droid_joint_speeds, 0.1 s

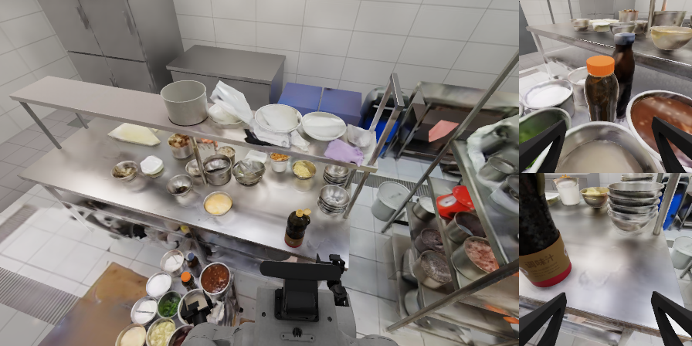R joints 30 -2 -2 127 -5 -26 0, 456 -233 118, 95 1 -32, 0 -100 -3, 89. L joints -56 1 11 -124 14 -11 -19, 249 394 55, 86 47 -19, 49 -87 1, 89. Camera -53 79 1251, 68 4 -73, 6 -100 1

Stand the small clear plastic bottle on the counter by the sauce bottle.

[0.00, 0.00, 0.00, 0.00, 0.00, 0.00, 0.00, 0.01, 0.37, -0.01, 0.03, 0.29, -0.08, 0.00, -0.19, 0.01]
